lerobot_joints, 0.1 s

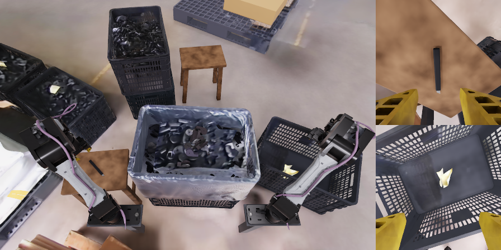R joints -44 133 84 -22 0 4, 346 -644 491, 23 -22 -95, -74 -67 -2, 80. L joints 39 123 75 -45 3 -8, 284 531 512, -1 -7 -100, 73 -68 4, 45. Camera -137 22 1464, 52 0 -85, 0 -100 0
{"right_j1.pos": -43.8, "right_j2.pos": 132.9, "right_j3.pos": 83.7, "right_j4.pos": -22.3, "right_j5.pos": 0.1, "right_j6.pos": 4.3, "right_grip.pos": 84, "left_j1.pos": 38.9, "left_j2.pos": 122.8, "left_j3.pos": 74.9, "left_j4.pos": -44.8, "left_j5.pos": 2.6, "left_j6.pos": -7.6, "left_grip.pos": 48}

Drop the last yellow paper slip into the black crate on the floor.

{"done": true}
